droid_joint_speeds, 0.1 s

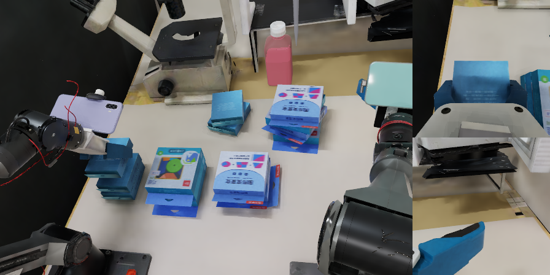R joints -19 61 -18 -13 -23 148, 370 -379 166, 93 -24 -29, -25 -97 1, 128. L joints -10 54 -37 13 46 117, 251 282 107, 55 2 -83, 2 -100 -1, 83. Camera -256 -188 761, 62 26 -74, 16 -97 -21

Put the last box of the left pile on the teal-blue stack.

[0.00, 0.00, 0.00, 0.00, 0.00, 0.00, 0.00, 0.08, 0.03, 0.16, -0.08, -0.21, 0.09, 0.60]
